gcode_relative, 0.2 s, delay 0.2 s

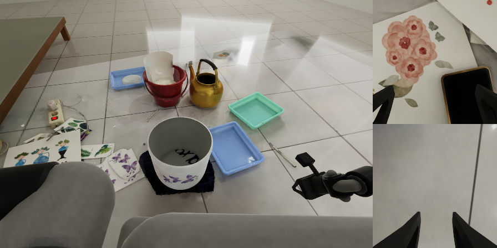R 375 -364 95, 36 13 -93, 34 -94 0, 36. L 108 502 65, 22 45 -87, 91 -42 1, 90. Base. Camera 64 63 745, 69 0 -72, 1 -100 2

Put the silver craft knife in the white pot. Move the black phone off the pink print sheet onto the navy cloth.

T1 G91 G1 X0.0 Y0.0 Z0.0 A0.0 B0.0 C0.0 S36.0
T2 G91 G1 X0.0 Y0.0 Z0.0 A0.0 B0.0 C0.0 S89.1
M100 (base) 5.8 -7.8 0.5
